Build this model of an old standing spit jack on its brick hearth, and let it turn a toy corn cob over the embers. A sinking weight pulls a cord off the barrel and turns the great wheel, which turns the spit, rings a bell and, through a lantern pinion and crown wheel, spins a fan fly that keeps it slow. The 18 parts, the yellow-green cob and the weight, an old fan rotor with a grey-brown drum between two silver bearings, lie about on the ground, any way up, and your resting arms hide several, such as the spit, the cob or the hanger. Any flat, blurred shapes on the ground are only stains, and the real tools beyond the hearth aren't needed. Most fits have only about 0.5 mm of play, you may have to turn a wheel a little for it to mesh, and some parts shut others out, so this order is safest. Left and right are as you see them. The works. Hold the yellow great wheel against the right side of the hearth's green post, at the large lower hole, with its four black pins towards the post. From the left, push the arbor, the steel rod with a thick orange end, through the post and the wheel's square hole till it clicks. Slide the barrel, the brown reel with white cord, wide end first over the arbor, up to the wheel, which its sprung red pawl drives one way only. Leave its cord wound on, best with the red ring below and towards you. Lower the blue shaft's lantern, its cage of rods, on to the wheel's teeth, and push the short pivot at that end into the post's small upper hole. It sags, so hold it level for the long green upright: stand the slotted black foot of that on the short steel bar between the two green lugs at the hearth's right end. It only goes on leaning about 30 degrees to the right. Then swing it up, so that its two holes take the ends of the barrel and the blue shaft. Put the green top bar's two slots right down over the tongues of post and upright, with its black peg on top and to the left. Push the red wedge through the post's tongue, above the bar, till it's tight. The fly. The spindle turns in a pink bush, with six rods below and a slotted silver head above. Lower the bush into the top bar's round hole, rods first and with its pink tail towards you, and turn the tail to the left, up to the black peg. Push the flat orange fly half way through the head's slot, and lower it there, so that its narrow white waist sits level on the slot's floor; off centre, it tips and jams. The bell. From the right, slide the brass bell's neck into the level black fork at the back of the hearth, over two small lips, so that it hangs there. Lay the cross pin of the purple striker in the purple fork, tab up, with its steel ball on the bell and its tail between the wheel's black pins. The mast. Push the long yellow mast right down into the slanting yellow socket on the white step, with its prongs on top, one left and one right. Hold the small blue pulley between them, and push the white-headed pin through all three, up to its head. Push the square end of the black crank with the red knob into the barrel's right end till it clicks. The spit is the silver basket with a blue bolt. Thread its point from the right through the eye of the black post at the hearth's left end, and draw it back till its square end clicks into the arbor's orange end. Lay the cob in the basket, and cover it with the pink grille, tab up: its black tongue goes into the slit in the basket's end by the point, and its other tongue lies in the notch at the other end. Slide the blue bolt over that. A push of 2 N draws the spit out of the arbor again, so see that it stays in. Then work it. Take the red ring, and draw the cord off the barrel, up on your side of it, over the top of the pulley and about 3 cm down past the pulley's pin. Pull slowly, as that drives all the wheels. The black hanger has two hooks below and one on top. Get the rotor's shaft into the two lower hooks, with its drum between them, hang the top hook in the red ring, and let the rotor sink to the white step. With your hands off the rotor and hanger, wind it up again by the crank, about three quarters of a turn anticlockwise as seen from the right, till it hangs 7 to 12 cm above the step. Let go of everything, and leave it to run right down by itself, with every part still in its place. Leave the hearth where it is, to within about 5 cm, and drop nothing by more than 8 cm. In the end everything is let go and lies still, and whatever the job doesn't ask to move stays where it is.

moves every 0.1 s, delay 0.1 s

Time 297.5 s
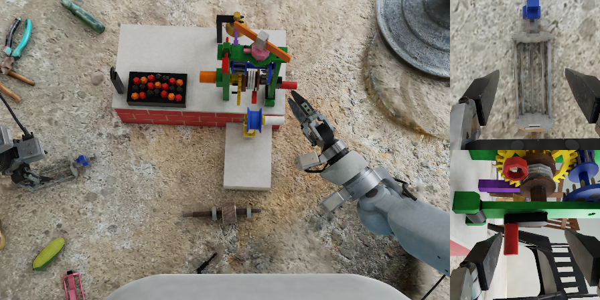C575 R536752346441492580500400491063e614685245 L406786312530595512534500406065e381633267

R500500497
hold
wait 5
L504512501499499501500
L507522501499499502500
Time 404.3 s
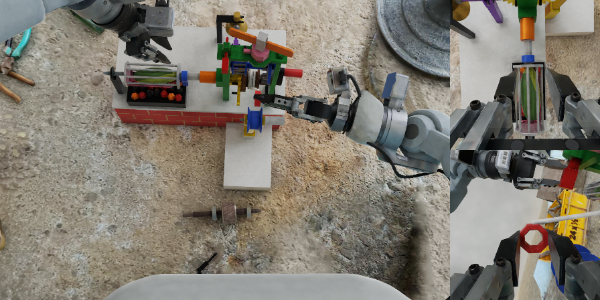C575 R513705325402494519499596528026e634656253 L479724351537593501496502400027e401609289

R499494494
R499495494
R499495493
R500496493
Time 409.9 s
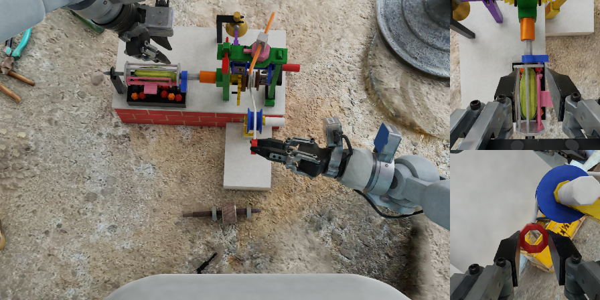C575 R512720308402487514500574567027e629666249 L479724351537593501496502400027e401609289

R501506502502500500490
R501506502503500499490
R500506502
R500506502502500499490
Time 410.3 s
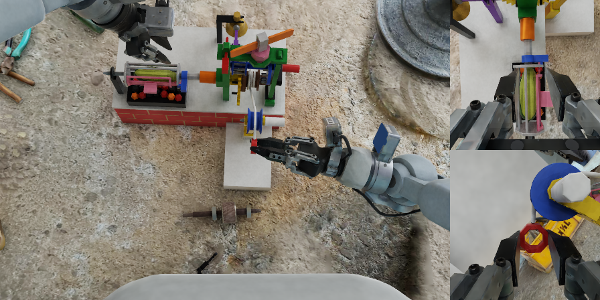C575 R512722308402486514500572569027e628668249 L479724351537593501496502400027e401609289

R501506503503500500490
R501506503
R500506503502500499490
R500505502
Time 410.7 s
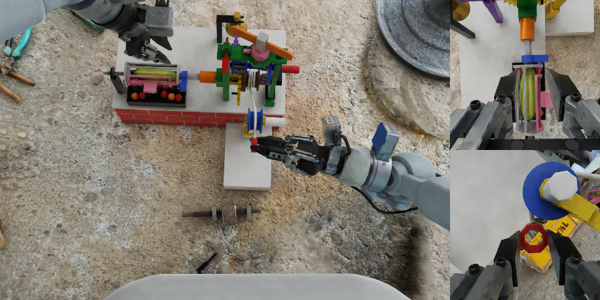C575 R512724310402486514500569572027e627669250 L479724351537593501496502400027e401609289

R500506502502500499490
R500506503
R500506503502500499490
R500506502503500499490
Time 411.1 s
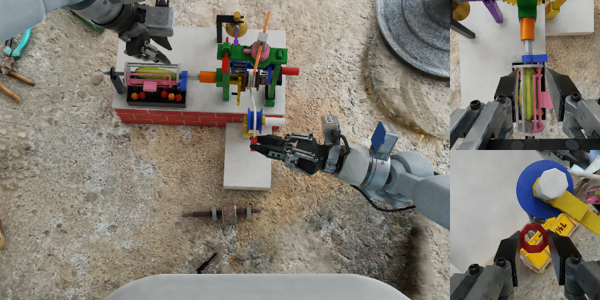C575 R512725311402485513500567574027e625671251 L479724351537593501496502400027e401609289

R500506503e495507499
R500507503502500499490
R500507502
R500507502502500500490
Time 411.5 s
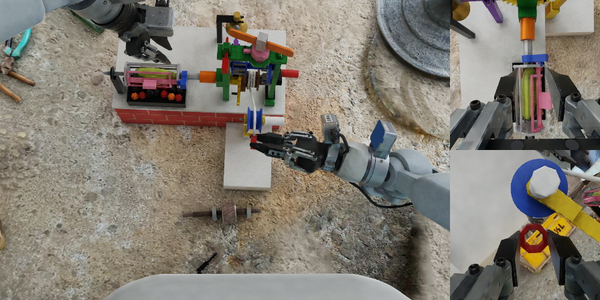C575 R512727312402485513500564577027e624673251 L479724351537593501496502400027e401609289

R500507502
R500508502502500499490
R500508502
R501507501
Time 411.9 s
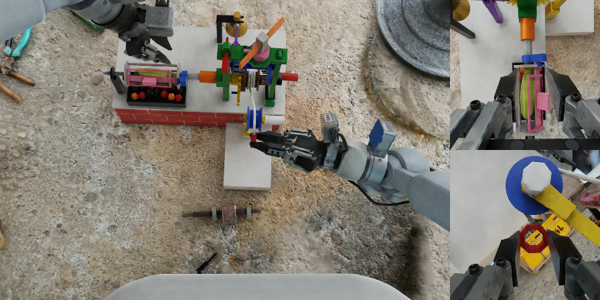C575 R512728313402484512500562578027e623674252 L479724351537593501496502400027e401609289

R501505500
R500503500
R500503500
R500503500
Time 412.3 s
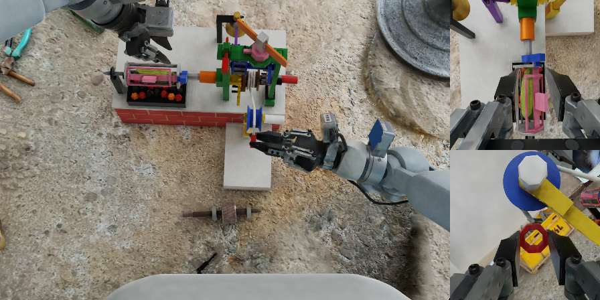C575 R512728313402484512500562578027e622674252 L479724351537593501496502400027e401609289

R500503500
R500503500
R500503500
R500502500
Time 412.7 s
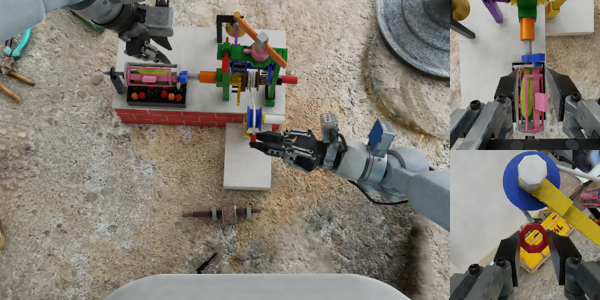C575 R512728313402485512500562578027e622674252 L479724351537593501496502400027e401609289

R501502500
hold
hold
hold
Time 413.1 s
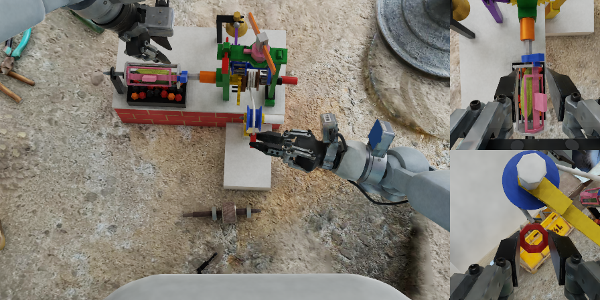C575 R512729313402485512500562578027e622674252 L479724351537593501496502400027e401609289

hold
hold
hold
hold
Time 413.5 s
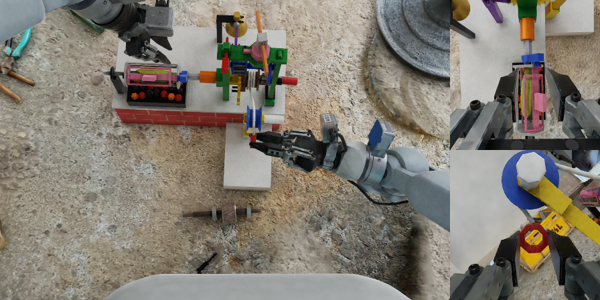C575 R512729313402485512500562578027e622674252 L479724351537593501496502400027e401609289

hold
hold
hold
hold
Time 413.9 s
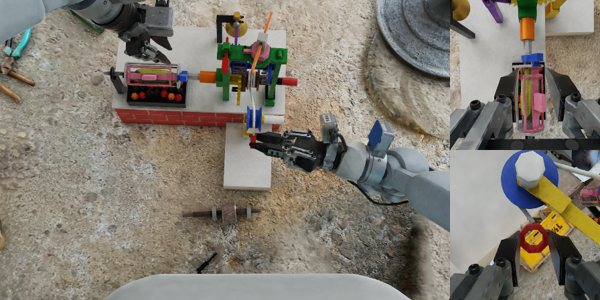C575 R512729313402485512500562578027e622674252 L479724351537593501496502400027e401609289

hold
hold
hold
hold
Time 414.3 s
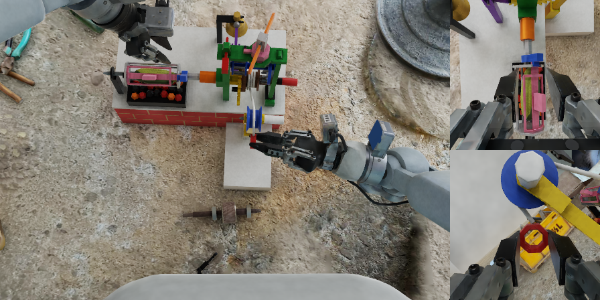C575 R512729313402485512500562578027e622674252 L479724351537593501496502400027e401609289

hold
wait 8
R499499500
R499498501
R499498500501500500520
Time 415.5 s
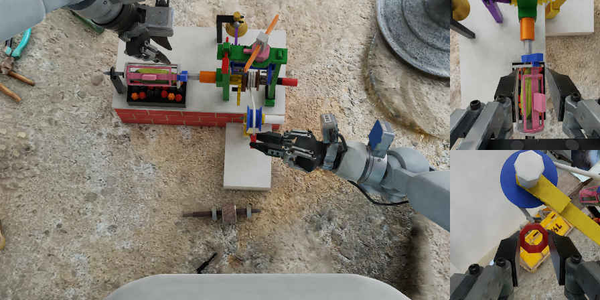C575 R512729313402485512501563578027e622674252 L479724351537593501496502400027e401609289

R499498500501500501520
R499498500501500501518
R498497500500499501507
R497496500
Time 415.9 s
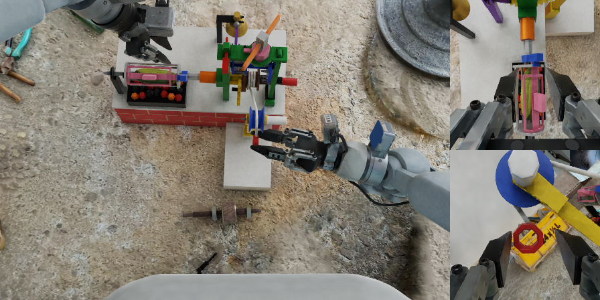C575 R512730313402486513501563578045e622674252 L479724351537593501496502400027e401609289

R497495500
R498495500
R498495500
R497495500
R497495500
R507497498
R516498496
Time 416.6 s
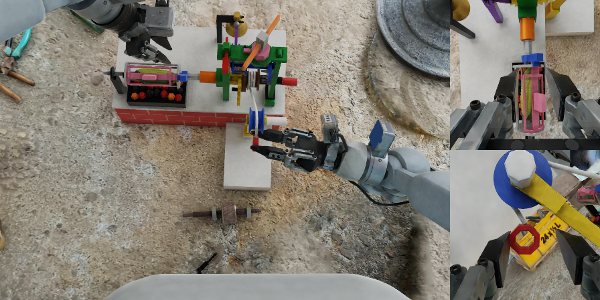C575 R513729312402485512500563578045e623674251 L479724351537593501496502400027e401609289

R527504494499501499515
R531507491497502499515
R520504493498501500511
R501506491493502497500
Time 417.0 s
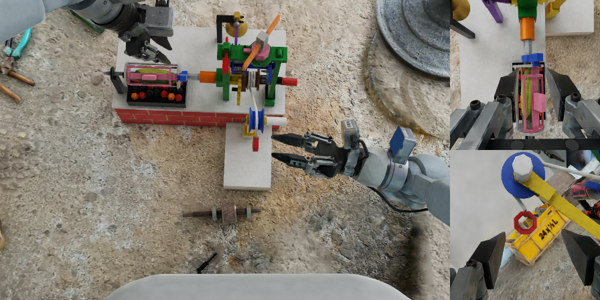C575 R524733310402488514503565576059e626671248 L479724351537593501496502400027e401609289

R489509489487504494500
R485511481484504493500
R483510479485504493500
R483508480485504493500
